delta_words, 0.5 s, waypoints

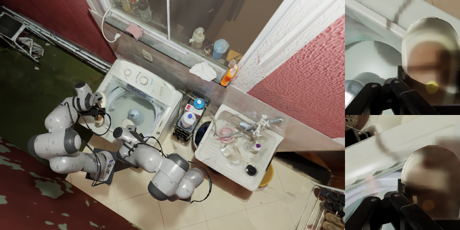R -249 1488 77, 21 97 -13, -80 9 -60, 61. L -554 1484 271, 6 90 -43, -100 5 -2, 58. Camera 1899, 0 98 19, 100 0 0

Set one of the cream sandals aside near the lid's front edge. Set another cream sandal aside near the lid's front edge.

R left 10 down 9 near 53 tipnear 1 ccw 17 tipright 2 close 40 L left 18 down 6 near 46 tipnear 1 ccw 35 tipright 3 close 40
